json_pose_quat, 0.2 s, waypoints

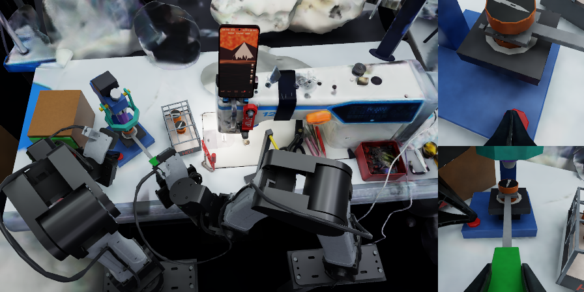R 247 179 81, 78 56 -28, 59 -81 1, 22. L 310 302 37, 66 -39 -64, -52 -86 -1, 0. Camera -105 65 826, 47 -4 -88, -8 -100 0
{"right": {"position": [0.247, 0.179, 0.081], "rotation": [0.183, -0.761, -0.249, -0.570], "gripper": 0.022}, "left": {"position": [0.310, 0.302, 0.037], "rotation": [0.109, 0.871, -0.245, 0.412], "gripper": 0.000}}

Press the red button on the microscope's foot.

{"right": {"position": [0.248, 0.179, 0.081], "rotation": [0.187, -0.764, -0.245, -0.567], "gripper": 0.000}, "left": {"position": [0.307, 0.301, 0.031], "rotation": [0.112, 0.874, -0.240, 0.407]}}
